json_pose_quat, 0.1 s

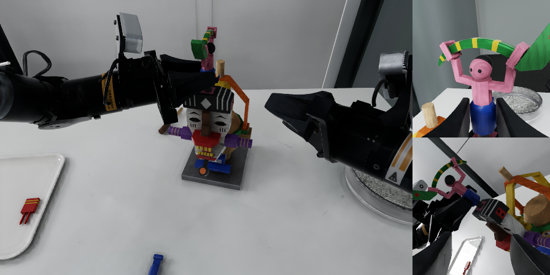R 301 -125 257, 74 66 -10, 40 -55 -74, 50. L 392 -17 265, 28 -96 3, -95 -28 -9, 23. Camera -2 -21 470, 76 1 -65, 0 -100 -1
{"right": {"position": [0.301, -0.125, 0.257], "rotation": [0.474, -0.740, 0.038, -0.477], "gripper": 0.050}, "left": {"position": [0.392, -0.017, 0.265], "rotation": [0.403, 0.536, -0.442, 0.595], "gripper": 0.023}}

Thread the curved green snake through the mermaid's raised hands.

{"right": {"rotation": [0.474, -0.740, 0.038, -0.476]}, "left": {"position": [0.392, -0.018, 0.255], "rotation": [0.403, 0.538, -0.443, 0.593], "gripper": 0.000}}
